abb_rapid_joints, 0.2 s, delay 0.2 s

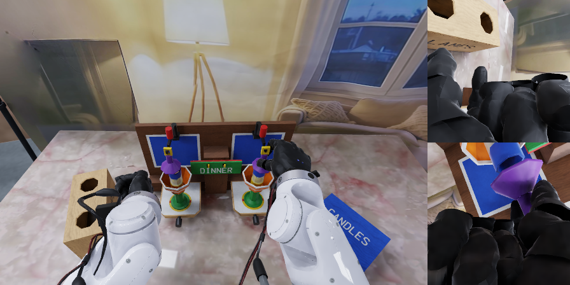R joints -93 -81 72 -123 -74 39 24, 493 -123 280, 58 69 -44, -75 66 3, 10, tips -8 -138 176, -8 -163 177, -18 -134 104, -4 -136 98, 14 -135 95. L joints 93 -73 -61 -127 135 -42 -68, 392 237 203, -1 59 -81, 100 -3 -3, 28, tips 9 134 195, 10 173 183, 1 131 108, 14 131 99, 30 132 94. Camera 84 -9 723, 71 2 -70, 3 -100 0
T_ROB_R: MoveAbsJ [-92.7,-80.5,72.4,-123.4,-74.2,38.6,24.0], vmax, fine, tool0;
T_ROB_R: g_MoveTo 10.2;
T_ROB_R: Set_thumb [-7.8,-137.7,176.0];
T_ROB_R: Set_index [-8.5,-162.6,177.5];
T_ROB_R: Set_middle [-17.9,-134.0,104.1];
T_ROB_R: Set_ring [-4.0,-136.0,97.9];
T_ROB_R: Set_little [13.6,-134.6,95.2];
T_ROB_L: MoveAbsJ [92.6,-72.7,-61.4,-126.7,134.9,-42.0,-68.1], vmax, fine, tool0;
T_ROB_L: g_MoveTo 28.0;
T_ROB_L: Set_thumb [9.0,134.1,194.8];
T_ROB_L: Set_index [9.9,173.0,183.0];
T_ROB_L: Set_middle [0.8,130.6,108.2];
T_ROB_L: Set_ring [13.9,130.9,98.7];
T_ROB_L: Set_little [30.2,131.5,93.9];

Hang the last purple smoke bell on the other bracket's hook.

T_ROB_R: MoveAbsJ [-91.2,-81.0,72.4,-122.0,-74.0,38.3,24.1], vmax, fine, tool0;
T_ROB_R: g_MoveTo 0.0;
T_ROB_R: Set_thumb [-8.1,-137.9,175.9];
T_ROB_R: Set_index [-8.5,-162.7,177.5];
T_ROB_L: g_MoveTo 30.0;
T_ROB_L: Set_thumb [9.5,133.8,194.9];
T_ROB_L: Set_index [10.2,172.7,182.8];
